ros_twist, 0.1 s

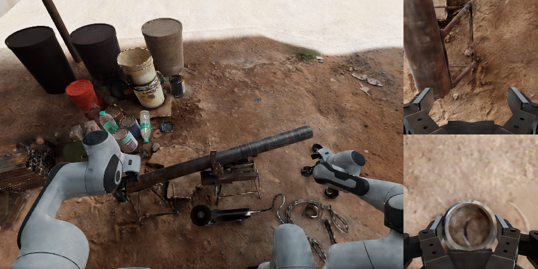R 482 -624 19, 36 18 -91, 32 -94 -6, 57. L 335 274 306, 0 2 -100, -100 0 0, 85. Camera -70 -4 1098, 63 -4 -77, -10 -100 -3

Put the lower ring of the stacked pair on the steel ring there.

right_twist: {linear: {x: -0.020, y: -0.008, z: 0.090}, angular: {x: 0.00, y: 0.00, z: 0.00}}
right_gripper: {position: 0.017}
left_twist: {linear: {x: 0.000, y: 0.000, z: 0.000}, angular: {x: 0.00, y: 0.00, z: 0.00}}
left_gripper: {position: 0.085}
